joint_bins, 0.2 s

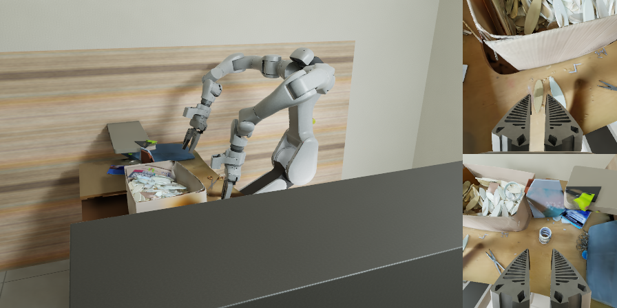R joints 9 -84 -105 -130 122 -43 -45, 497 -245 139, 44 11 -89, 26 -97 1, 59. L joints -22 53 137 -119 -140 20 45, 443 176 31, 21 -5 -98, -18 -98 2, 38. Camera 955 1686 830, -32 -88 -34, -94 34 0

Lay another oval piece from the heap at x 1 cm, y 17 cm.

128 128 128 128 128 128 128 127 111 135 126 119 115 139 137 84
